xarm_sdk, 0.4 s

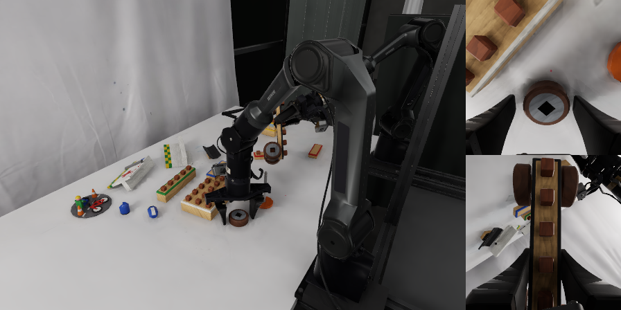R 288 -27 184, 56 70 -45, -31 68 67, 31. L 263 238 20, 1 0 -100, -63 -78 0, 69. Camera -47 715 497, 50 -73 -47, -83 -56 0
right.set_servo_cartesian([288.1, -27.5, 183.6, 123.8, 36.3, 163.0])
right.set_gripper_position(266)
left.set_servo_cartesian([262.5, 238.0, 19.5, -180.0, -0.4, -39.1])
left.set_gripper_position(588)

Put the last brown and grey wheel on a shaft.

right.set_gripper_position(0)
left.set_servo_cartesian([262.7, 237.9, 16.7, -179.9, -0.5, -39.1])
left.set_gripper_position(597)
